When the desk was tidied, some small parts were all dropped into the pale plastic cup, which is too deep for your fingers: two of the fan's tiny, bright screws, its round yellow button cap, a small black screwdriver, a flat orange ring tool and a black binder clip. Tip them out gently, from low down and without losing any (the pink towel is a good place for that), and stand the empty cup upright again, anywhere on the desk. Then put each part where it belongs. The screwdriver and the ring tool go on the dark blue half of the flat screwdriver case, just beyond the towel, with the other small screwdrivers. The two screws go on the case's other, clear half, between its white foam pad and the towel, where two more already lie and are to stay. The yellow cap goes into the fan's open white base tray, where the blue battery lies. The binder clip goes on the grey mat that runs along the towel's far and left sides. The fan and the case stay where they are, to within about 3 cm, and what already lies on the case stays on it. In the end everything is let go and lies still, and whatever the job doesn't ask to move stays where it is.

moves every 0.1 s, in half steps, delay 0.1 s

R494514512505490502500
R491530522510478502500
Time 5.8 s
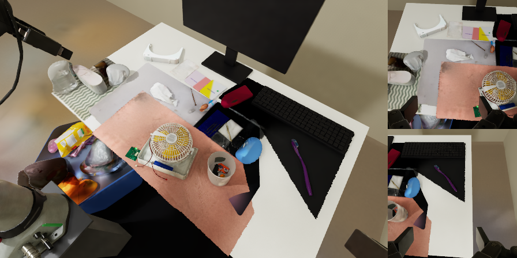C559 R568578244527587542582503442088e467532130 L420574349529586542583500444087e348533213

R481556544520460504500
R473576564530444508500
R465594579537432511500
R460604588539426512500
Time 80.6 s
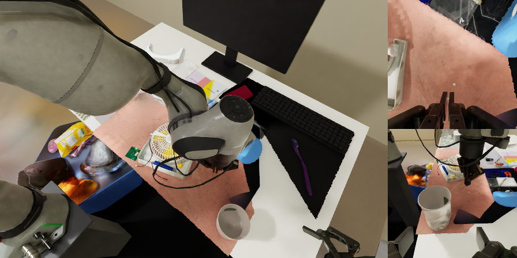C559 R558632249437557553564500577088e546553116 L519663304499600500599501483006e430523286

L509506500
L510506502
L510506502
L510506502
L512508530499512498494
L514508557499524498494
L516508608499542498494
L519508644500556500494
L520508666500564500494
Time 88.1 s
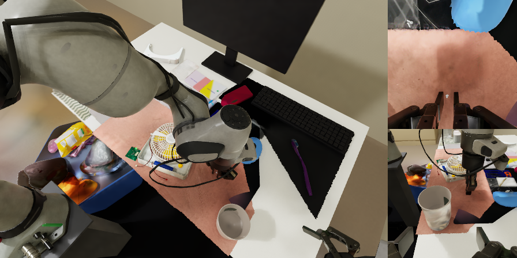C559 R558632249437557553564500577088e546553116 L521674305499600497576499435018e435529292

L503510510506502499500
L503510510506502499500
L502510508506502499482
L500510509504500500482
L499510507504500500482
L497510504
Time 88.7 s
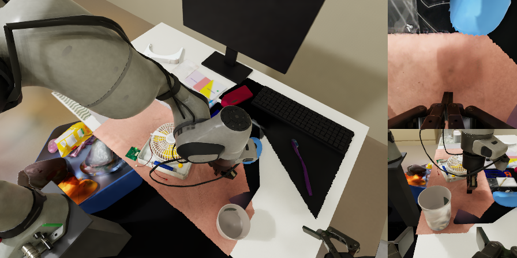C559 R558632249437557553564500577088e546553116 L522674306500600499575499434002e435529291

L496510502
L496510502
L496488502
L496464502
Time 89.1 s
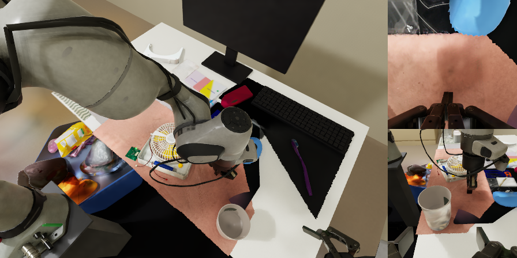C559 R558632249437557553564500577088e546553116 L522674306500600500575500433002e435529291

L496444502
L495424503
L491428500
L486436498
L481448493
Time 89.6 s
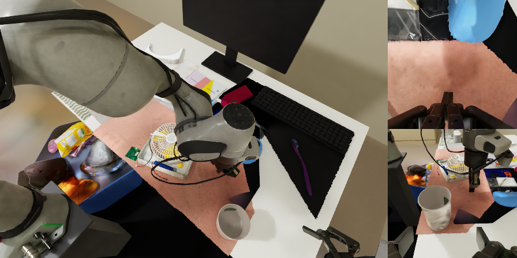C559 R558632249437557553564500577088e546553116 L524670307501600501575500434002e435528290

L480460490
L479466488
L479468488
L481468489
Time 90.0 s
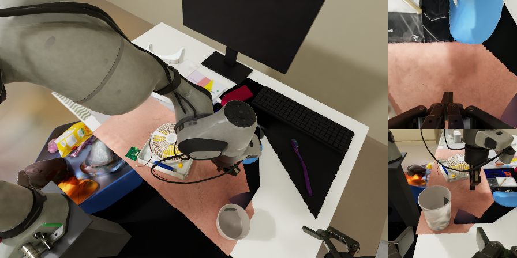C559 R558632249437557553564500577088e546553116 L524668307500600502575501433002e433527290

L483474493
L487484495
L492494497
L497504499
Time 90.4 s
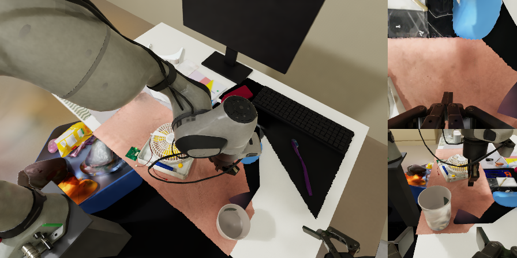C559 R558632249437557553564500577088e546553116 L522664306500600501575501434002e431524289

L504508498
L506508499
L509506500
L509506500
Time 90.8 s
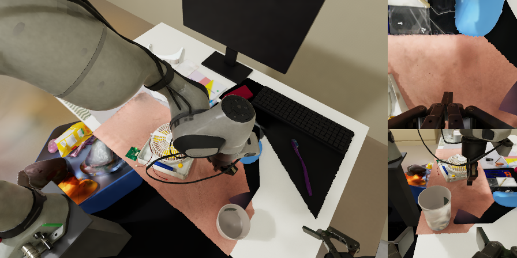C559 R558632249437557553564500577088e546553116 L520664306499600500575501434002e430524289

L509506500
L509506500
L509506500
L509506500
L515506526
L521506552
L527506598
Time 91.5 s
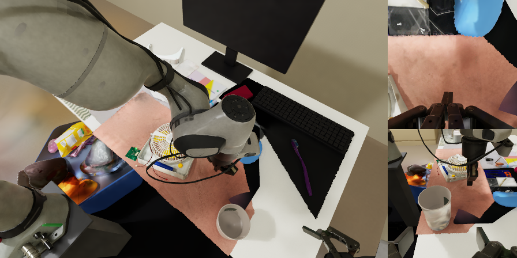C559 R558632249437557553564500577088e546553116 L521664307500600500575500434002e430524289

L532508636
L533508655499500503497
L534510659
L531518629
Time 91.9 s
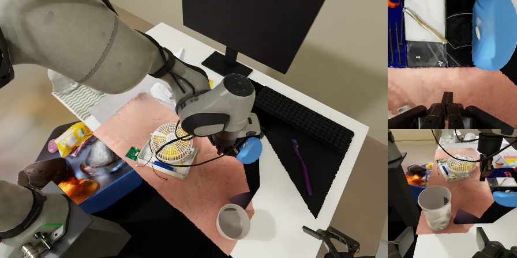C559 R558632249437557553564500577088e546553116 L525664325501600500575499434002e432528295

L529528597499502503497
L519542553
L513550523
L505548506
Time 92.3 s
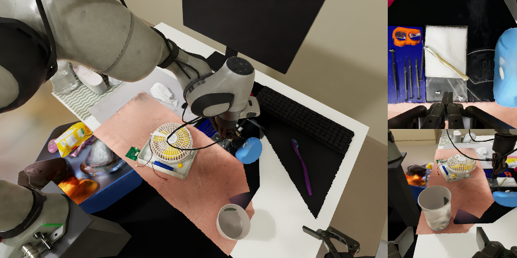C559 R558632249437557553564500577088e546553116 L528668339501600499574499433002e435535302

L504540505
L505524506
L506510508
L504502509
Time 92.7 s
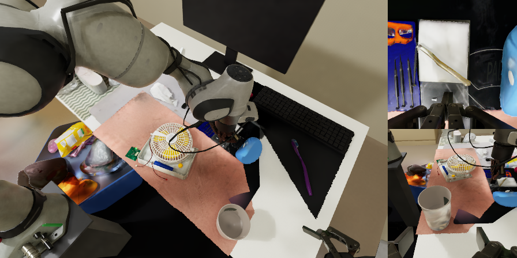C559 R558632249437557553564500577088e546553116 L528674339500600498574498433002e437539304

L503502507
L502502508504500503514
L501502506503500501508
L500502504503500501508
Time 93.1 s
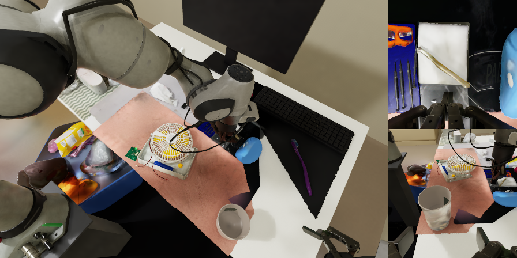C559 R558632249437557553564500577088e546553116 L529674339500600499574499433008e438539303

L497504504
L496504502
L496504502
L496504502
L496504502
L496504502
L496504502
L496504502
L496502502
L496502502
L496502502
L496502502
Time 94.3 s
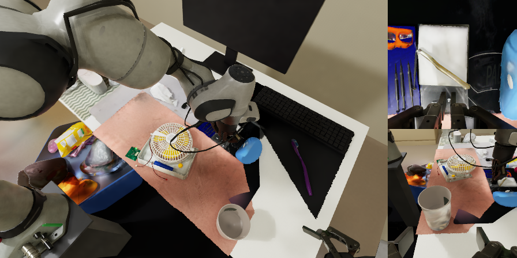C559 R558632249437557553564500577088e546553116 L529674340500600500574500433010e438540303

L498480501
L498458501
L492428506500500500511
L486400511500500500511
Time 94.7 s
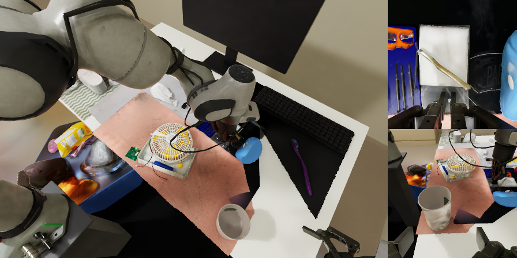C559 R558632249437557553564500577088e546553116 L529673340500600500574500433010e438539303

L469364524498500501538
L456340532498502501528
L447330532498502501540
L442330528496504500539
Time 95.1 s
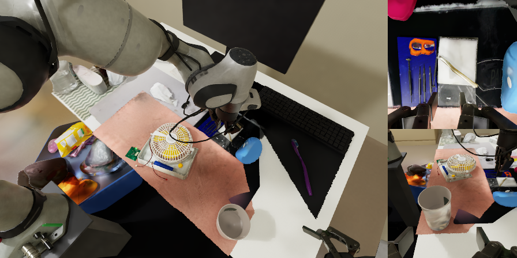C559 R558632249437557553564500577088e546553116 L527661347499600502575502434042e434534302

L445356511493504499539
L454382496490504498526
L468422480489504496514
L480452468489504496500
